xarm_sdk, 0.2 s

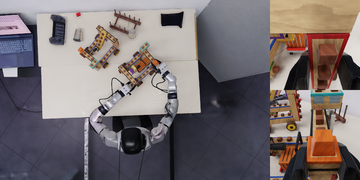R 477 -175 182, 77 58 -25, 60 -80 -1, 31. L 351 -28 124, 58 -77 -27, -80 -60 0, 31. Camera 240 -24 1505, 5 -1 -100, -9 -100 0
right.set_servo_cartesian([477.2, -174.9, 182.0, -178.7, -75.3, 35.5])
right.set_gripper_position(320)
left.set_servo_cartesian([351.2, -27.8, 124.1, 179.8, -74.2, -53.1])
left.set_gripper_position(320)

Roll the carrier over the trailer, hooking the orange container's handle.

right.set_servo_cartesian([479.1, -178.3, 182.0, -178.4, -75.3, 35.3])
right.set_gripper_position(0)
left.set_servo_cartesian([353.9, -31.2, 125.0, 179.3, -74.5, -52.2])
left.set_gripper_position(0)
